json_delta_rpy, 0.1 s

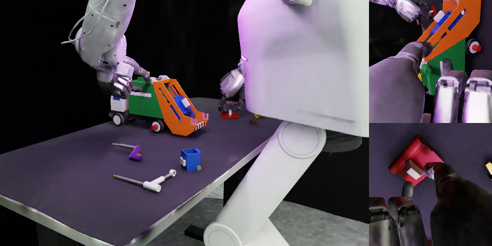R 363 -281 33, 18 -31 -93, -86 -50 0, 30, tips -40 -75 199, -36 -111 198, -18 -75 99, 1 -78 91, 19 -87 80. L 433 157 183, -39 -81 -44, 74 1 -67, 27, tips -43 78 196, -41 112 197, -17 75 101, 3 76 93, 21 82 84. Camera -227 922 338, 54 -80 -26, -83 -56 0

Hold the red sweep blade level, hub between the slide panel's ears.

{"right": {"position": {"x": -0.2, "y": -0.6, "z": -1.5}, "grip": 0.34}, "left": {"grip": 0.30}}
